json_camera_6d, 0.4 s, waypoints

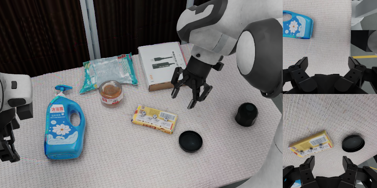R 139 20 1051, -36 84 40, 73 52 -45, 59. L -300 115 744, 2 65 76, 25 74 -63, 85. Camera 949, 0 -62 -78
{"right": {"position": [0.139, 0.020, 1.051], "rotation": [0.588, -0.130, 0.799, 0.727, 0.519, -0.450], "gripper": 0.059}, "left": {"position": [-0.300, 0.115, 0.744], "rotation": [0.967, -0.206, 0.148, 0.253, 0.735, -0.629], "gripper": 0.085}}

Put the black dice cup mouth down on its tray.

{"right": {"position": [0.323, 0.017, 1.048], "rotation": [0.707, -0.461, 0.537, 0.702, 0.550, -0.453], "gripper": 0.085}, "left": {"position": [-0.300, 0.115, 0.744], "rotation": [0.967, -0.206, 0.148, 0.253, 0.735, -0.628], "gripper": 0.085}}
